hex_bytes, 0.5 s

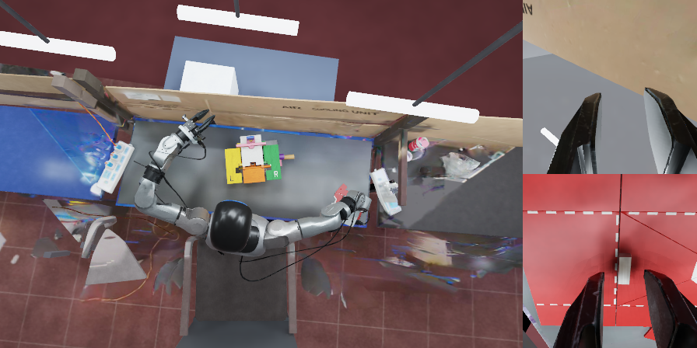R 381 1250 54, 0 100 -1, -93 0 37, 24. L -178 947 354, 73 7 68, -69 9 72, 25. Camera 1270, 0 99 15, 100 0 0

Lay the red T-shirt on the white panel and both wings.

800800800800800800B387F67F57C97D9808807AD2
